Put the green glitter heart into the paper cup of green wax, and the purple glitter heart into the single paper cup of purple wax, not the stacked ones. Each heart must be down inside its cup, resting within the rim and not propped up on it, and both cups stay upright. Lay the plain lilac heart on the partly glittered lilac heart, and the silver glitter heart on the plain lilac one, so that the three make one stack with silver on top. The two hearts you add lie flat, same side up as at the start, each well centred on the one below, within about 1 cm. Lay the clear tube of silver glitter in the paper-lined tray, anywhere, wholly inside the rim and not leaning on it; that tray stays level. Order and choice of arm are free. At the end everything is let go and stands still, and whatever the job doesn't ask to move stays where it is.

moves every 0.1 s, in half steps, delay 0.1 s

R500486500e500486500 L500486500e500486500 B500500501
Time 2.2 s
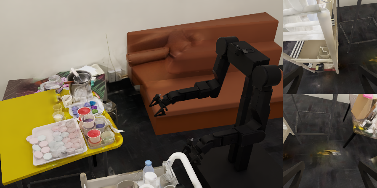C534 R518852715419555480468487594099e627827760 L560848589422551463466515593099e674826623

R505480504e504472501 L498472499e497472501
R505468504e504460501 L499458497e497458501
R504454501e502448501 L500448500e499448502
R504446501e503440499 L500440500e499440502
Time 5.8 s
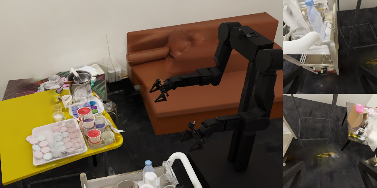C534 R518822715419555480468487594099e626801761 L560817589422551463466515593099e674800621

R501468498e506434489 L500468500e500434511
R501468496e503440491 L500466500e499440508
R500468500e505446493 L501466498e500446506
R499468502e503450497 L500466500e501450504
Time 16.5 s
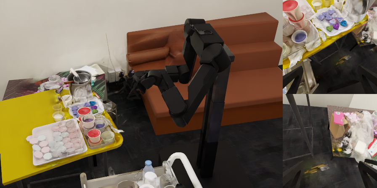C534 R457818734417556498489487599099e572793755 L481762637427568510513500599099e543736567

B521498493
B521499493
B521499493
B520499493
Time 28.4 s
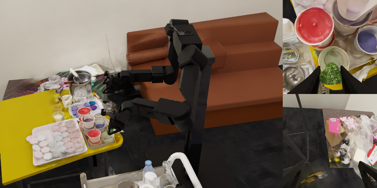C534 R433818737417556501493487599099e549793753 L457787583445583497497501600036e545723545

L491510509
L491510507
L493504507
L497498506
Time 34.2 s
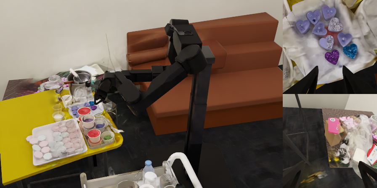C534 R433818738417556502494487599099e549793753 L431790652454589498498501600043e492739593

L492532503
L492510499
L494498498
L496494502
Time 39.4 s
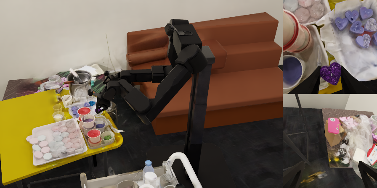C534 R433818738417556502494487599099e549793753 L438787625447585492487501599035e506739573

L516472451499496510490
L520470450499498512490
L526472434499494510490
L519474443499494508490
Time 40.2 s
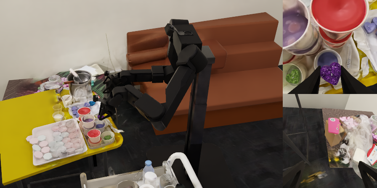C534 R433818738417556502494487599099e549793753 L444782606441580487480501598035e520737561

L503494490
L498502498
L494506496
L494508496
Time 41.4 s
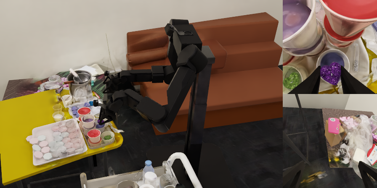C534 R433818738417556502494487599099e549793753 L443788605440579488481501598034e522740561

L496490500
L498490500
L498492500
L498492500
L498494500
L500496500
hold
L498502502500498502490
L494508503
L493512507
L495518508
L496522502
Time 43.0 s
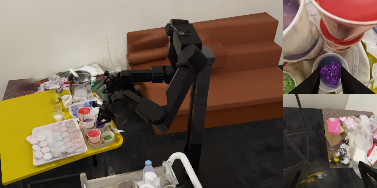C534 R433818738417556502494487599099e549793753 L440791606439578487480500598034e521742562

L500516500500500498514
L502510500500500498506
L502506500
L502506500
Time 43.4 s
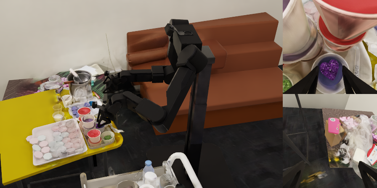C534 R433818738417556502494487599099e549793753 L440792606439578488481500598040e521743563

L502506500
L502506500
L502506500
L502504500
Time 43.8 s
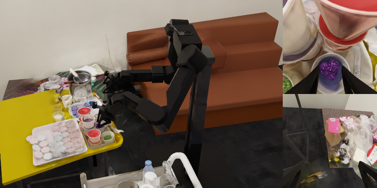C534 R433818738417556502494487599099e549793753 L440793606439578487480501598040e521743563

hold
hold
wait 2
L500486500
L498474498
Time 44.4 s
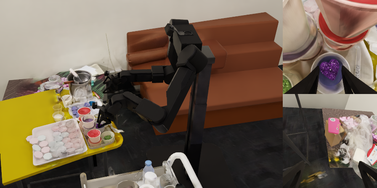C534 R433818738417556502494487599099e549793753 L441793606440579487480501598040e521743563

L498456498
L498440498498502504500
L496448502496504502500
L496464506494504499500
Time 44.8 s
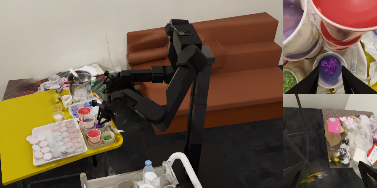C534 R433818738417556502494487599099e549793753 L441787606441580488480500598040e519740563

L494482524491506491492
L491486539485510485492
L479486556483512485483
L477492554481510482487
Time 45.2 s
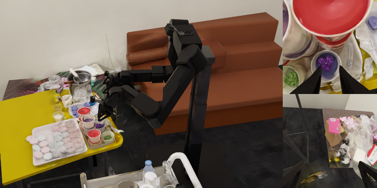C534 R433818737417556501493487599099e549793753 L441786612450585483485510598024e511735566

L483494531487506489495
L483500515492504497500
L488512505492502495500
L488508501494500496500
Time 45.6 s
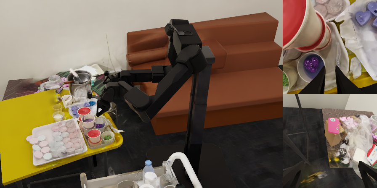C534 R433818738417556502494487599099e549793753 L439788618457588480489517598018e503732573

L485504507
L486504501
L488510497
L490510501
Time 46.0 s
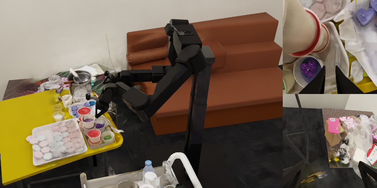C534 R433818738417556502494487599099e549793753 L436790619456587479490519598018e501733575

L496516502
L496516502
L496514500
L496510500
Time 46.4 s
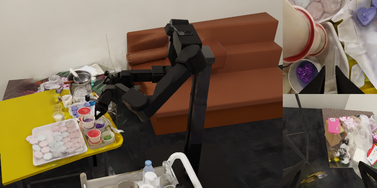C534 R433818738417556502494487599099e549793753 L435793619457587478490519598018e501734576

L498504500
hold
hold
hold
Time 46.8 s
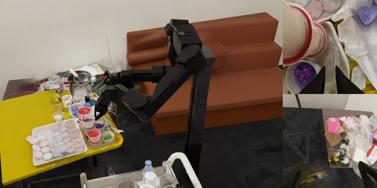C534 R433818738417556502494487599099e549793753 L435794619457587478490520598018e501735577

L498502504
L496508506
L495512508498502500500
L496516506
L498508502
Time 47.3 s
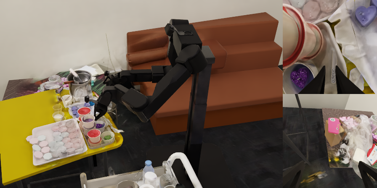C534 R433818738417556502494487599099e549793753 L434795621456587478491520598018e500736578

L498510500
L498512502
L498516504
L500514502
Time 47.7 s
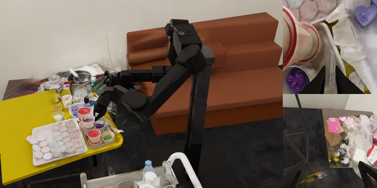C534 R433818738417556502494487599099e549793753 L433798621456587478491520598018e500737579

L498512500
L496514498
L498512500
L502512500
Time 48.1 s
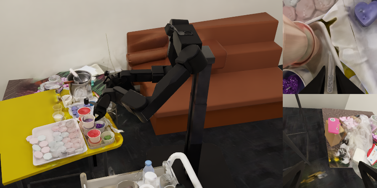C534 R433818738417556502494487599099e549793753 L433800621456587478491520598018e500739580

L500510498
L500512498
L502514498
L500500500500500500500
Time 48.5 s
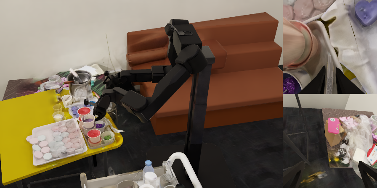C534 R433818738417556502494487599099e549793753 L432801621455587478491520598018e500740580

L500500500
hold
hold
L500500500500500500490
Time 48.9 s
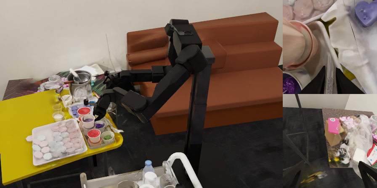C534 R433818738417556502494487599099e549793753 L432801621455587478491520598018e500740580

L500500500500500500490
hold
hold
hold
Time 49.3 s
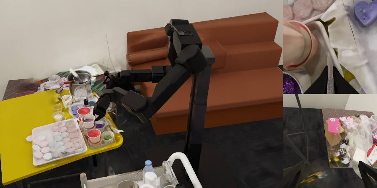C534 R433818738417556502494487599099e549793753 L432801622455587479491519598009e500739580

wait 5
L500486498
L500474498
L496452504
L489434507
L485436513503500506500
L489454517505496506500
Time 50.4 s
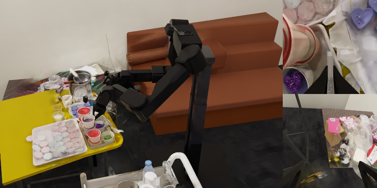C534 R433818738417556502494487599099e549793753 L431794622456587479489518598009e498737581

L488470545514488505500
L482470575522482506500
L478474590524486506500
L480482572520486504500
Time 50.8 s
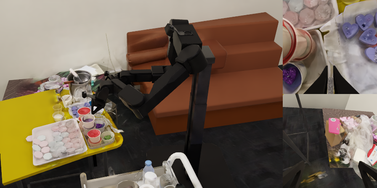C534 R433818737417556501493487599099e549793753 L429789633456588484477507597009e496737586

L487498537512488501500
L488506519506494501500
L491520507
L488528505
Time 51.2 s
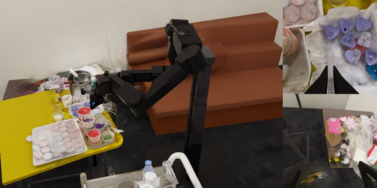C534 R433818737417556502493487599099e549793753 L427790638456589486472501596009e493741592

L491530507
L491524507
L493508505
L498500504
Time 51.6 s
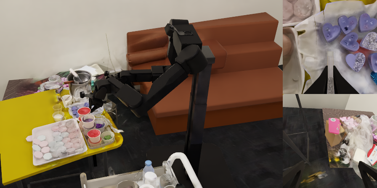C534 R433818737417556502493487599099e549793753 L425796639457589486472501596009e494744594

L498494504
L498494504
L498494504
L498494504
L498494504
L498496504
L498496502
L498496500
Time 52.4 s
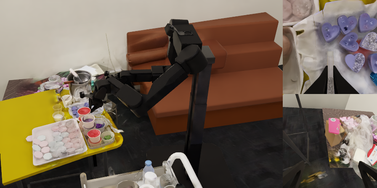C534 R433818737417556502493487599099e549793753 L425796639457589486472501596009e494744595

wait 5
L498502502
L498508504
L497512508
L499516508
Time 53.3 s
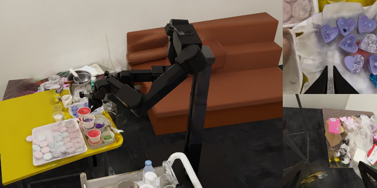C534 R433818737417556502493487599099e549793753 L424796639456589486472501596009e494745595

L502520504
L502516500
L504514500
L504510502
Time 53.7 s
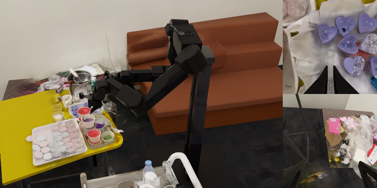C534 R433818737417556502493487599099e549793753 L423798640456589486472501596009e494746596

L504508504
L504506502500500498512
L504506502500498498512
L504506502500500500508
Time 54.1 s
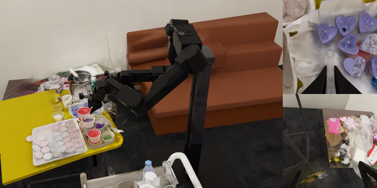C534 R433818737417556502493487599099e549793753 L423799640456589486471501596020e494746597

L504504502
L506504501
hold
hold
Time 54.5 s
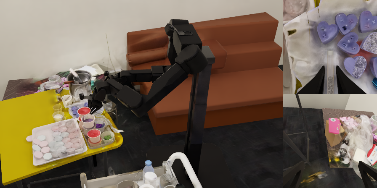C534 R433818737417556502493487599099e549793753 L424800640456589486471501596020e494747597

hold
hold
hold
hold
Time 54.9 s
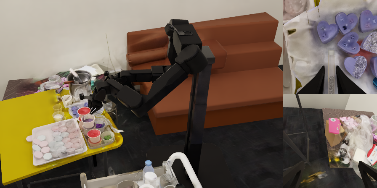C534 R433818737417556502493487599099e549793753 L424800640456589486471501596020e494747597

hold
L500482500
L500468498
L496452500
L488440495497498508500
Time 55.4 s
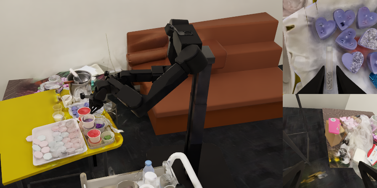C534 R433818737417556502493487599099e549793753 L425797641458590487471500596020e494746597

L485446515496500518507
L487460535496502524507
L491470557495502530517
L493472582497504536514
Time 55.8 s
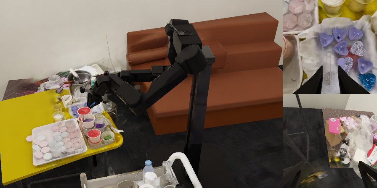C534 R433818737417556501493487599099e549793753 L421787643442580482468499595033e492745599

L500486586499504532513
L500490572499502530508
L496498546498502518500
L496506526499500506500
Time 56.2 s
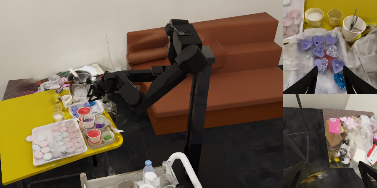C534 R433818737417556501493487599099e549793753 L421785658427566483472494596046e493753609

L486518505e520536524
L482536502e526546526
L496560504505494492500
L492542497
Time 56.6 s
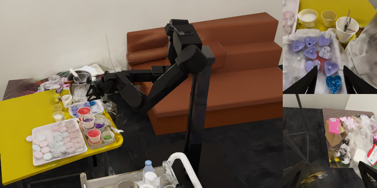C534 R433818737417556501493487599099e549793753 L419790660425563483472494596046e496759613

L492520497
L494506497
hold
hold
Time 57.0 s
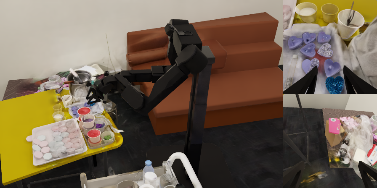C534 R433818737417556501493487599099e549793753 L418792660425564482471494596046e497761615

hold
hold
hold
hold
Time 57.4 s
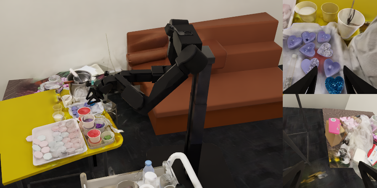C534 R433818737417556501493487599099e549793753 L418793660425564482471494596046e497761615

hold
L498502502
L496508502
L496514504
L500518502
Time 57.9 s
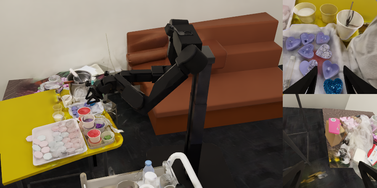C534 R433818737417556501493487599099e549793753 L416793661425563482471493596046e497762616

L502520502
L500520500
L502516500
L502516498
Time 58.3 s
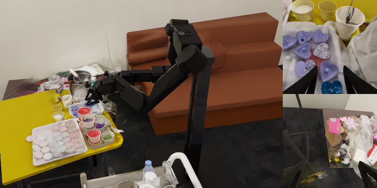C534 R433818737417556501493487599099e549793753 L416796661425564482471493596046e498763617

L500514500
L502516500
L504516500
L504514502
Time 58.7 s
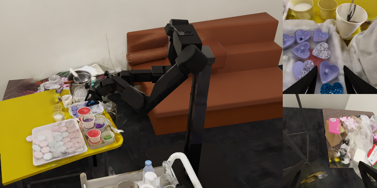C534 R433818737417556501493487599099e549793753 L415797661425563482471493596046e499763618

L504510502
L504506502
L504504502
L504504500500500500481
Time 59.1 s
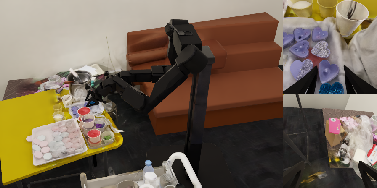C534 R433818737417556501493487599099e549793753 L416798661425564482471494595046e499764619

L502504500500500500481
L502502500500502500491
L502502500498500500494
L502502498498500500494
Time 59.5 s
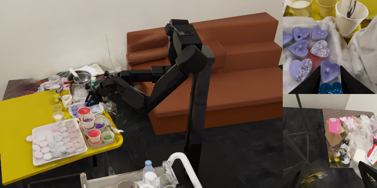C534 R433818737417556501493487599099e549793753 L416798662425563482471493596034e499764619

L500500500500500500494
L500500498500500500504
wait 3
L498488498
L494476495
L495452493
L497434488
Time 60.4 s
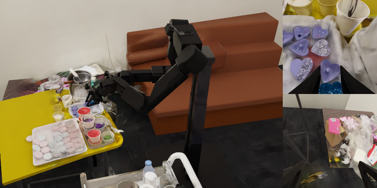C534 R433818737417556501493487599099e549793753 L417798662428567482470493595034e498763616

L507422466495508508500
L518420451495514508500
L527432444495514506500
L528438452495512506500
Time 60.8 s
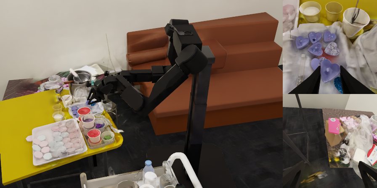C534 R433818737417556502493487599099e549793753 L422789652428567484475497597034e498758606

L514452481497510508500
L500468498499508508500e507500485
L496482504502504504500e508508499
L500496504
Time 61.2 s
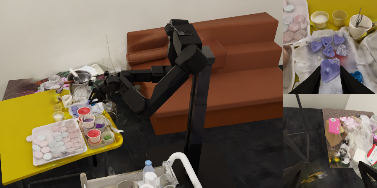C534 R433818737417556502493487599099e549793753 L423784648425564485479499598034e499756599

L495512508
L487524511
L489530509
L490526503
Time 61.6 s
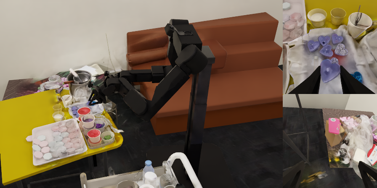C534 R433818737417556502493487599099e549793753 L423790650425564486480498598034e501759600

L490508501
L494498501
L495490506
L496490504
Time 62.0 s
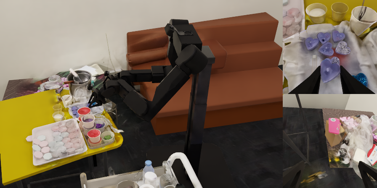C534 R433818737417556502493487599099e549793753 L422792649425565486479498598034e502761601

L495490506
L496490504
L496492504
L498494500
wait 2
L496502500
L492506499
